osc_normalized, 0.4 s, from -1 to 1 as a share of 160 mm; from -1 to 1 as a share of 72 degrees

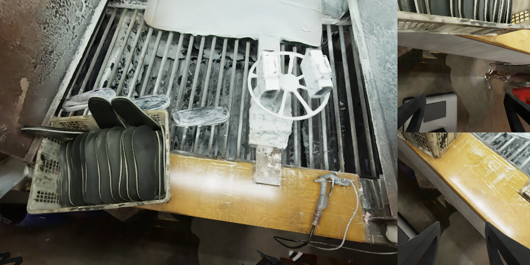R 529 -407 272, 53 47 -71, 66 -75 0, 48. L 488 241 272, 45 -48 -76, 1 -85 53, 84. Base. Camera 621 -274 939, 37 5 -93, 7 -100 -2

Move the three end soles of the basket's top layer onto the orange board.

[0.000, 0.000, 0.000, 0.000, 0.000, 0.000, -0.05, 0.000, 0.000, 0.000, 0.000, 0.000, 0.000, -0.87, 0.105, -0.067, 0.000]
